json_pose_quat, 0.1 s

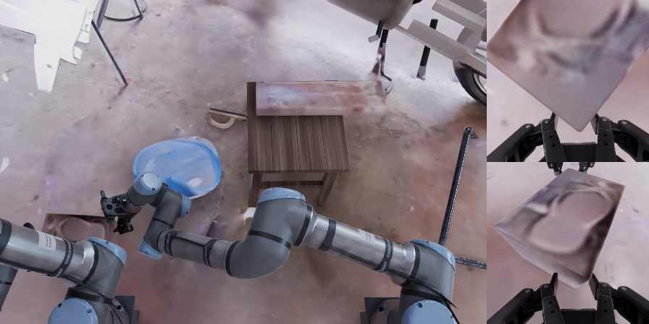R 335 488 89, -22 58 -78, 90 43 7, 52. L 223 726 97, 8 -11 -99, -81 -59 0, 52. Camera 0 3 1381, 41 1 -91, 1 -100 -1
{"right": {"position": [0.335, 0.488, 0.089], "rotation": [0.259, -0.494, -0.805, -0.202], "gripper": 0.052}, "left": {"position": [0.223, 0.726, 0.097], "rotation": [0.031, 0.890, -0.450, 0.063], "gripper": 0.052}}

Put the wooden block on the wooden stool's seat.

{"right": {"position": [0.335, 0.489, 0.088], "rotation": [0.258, -0.496, -0.804, -0.203], "gripper": 0.045}, "left": {"position": [0.224, 0.725, 0.095], "rotation": [0.031, 0.891, -0.449, 0.063], "gripper": 0.045}}
